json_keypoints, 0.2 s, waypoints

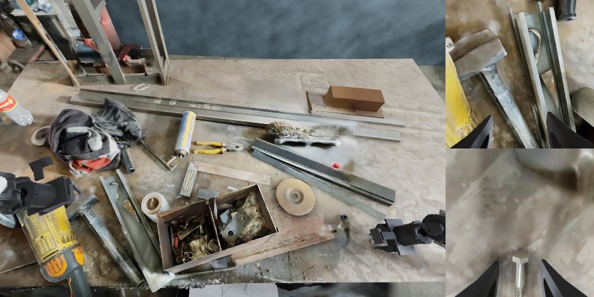R 285 -455 14, 0 28 -96, 100 5 1, 38. L 375 503 186, 28 -6 -96, 35 -92 16, 50. Base. Head 0 58. Camera 160 61 807, 53 0 -85, 0 -100 0
{"right": {"points": [285.7, -488.3, 129.7, 256.2, -456.6, 14.0, 314.3, -453.7, 14.6]}, "left": {"points": [342.3, 509.7, 300.8, 387.6, 470.6, 191.1, 363.1, 534.9, 180.2]}, "base": [0.0, 0.0, 0.000], "head": [0.000, 1.017]}

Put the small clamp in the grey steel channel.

{"right": {"points": [283.1, -487.3, 128.8, 261.1, -455.9, 13.6, 298.0, -453.8, 13.0]}, "left": {"points": [342.3, 509.6, 300.9, 387.7, 470.5, 191.2, 363.2, 535.1, 180.3]}, "base": [0.0, 0.0, -0.001], "head": [0.000, 1.019]}
